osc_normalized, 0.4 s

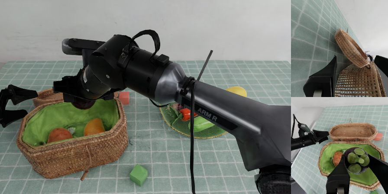R 375 173 197, 48 47 -74, 38 -87 -30, 59. L 448 377 93, 68 -58 -45, 1 -60 80, 93. Camera 16 33 517, 74 -2 -68, -2 -100 1

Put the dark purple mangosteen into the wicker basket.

[-0.005, 0.080, -0.032, 0.010, -0.004, 0.048, 0.03, 0.001, 0.002, -0.001, 0.000, 0.000, 0.000, -0.90]
